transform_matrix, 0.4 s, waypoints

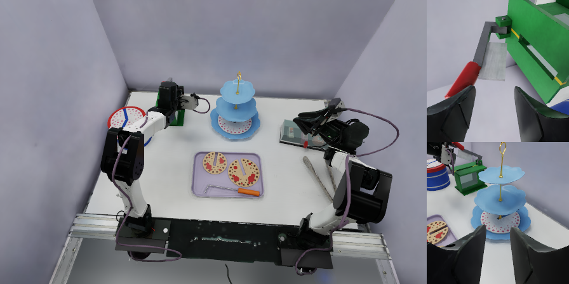R 387 -263 274, 60 79 12, 79 -61 0, 31. L 538 282 214, 91 6 -40, -40 -4 -92, 50. Camera -194 35 921, 56 3 -83, 6 -100 1
right matrix: -0.071 0.794 0.604 0.387 -0.100 -0.608 0.787 -0.263 0.992 -0.004 0.122 0.274; gripper: 0.031
left matrix: 0.070 -0.399 0.914 0.538 -0.997 -0.037 0.060 0.282 0.010 -0.916 -0.400 0.214; gripper: 0.050

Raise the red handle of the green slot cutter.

right gripper: 0.032
left matrix: 0.061 -0.374 0.926 0.543 -0.998 -0.026 0.056 0.283 0.003 -0.927 -0.374 0.230
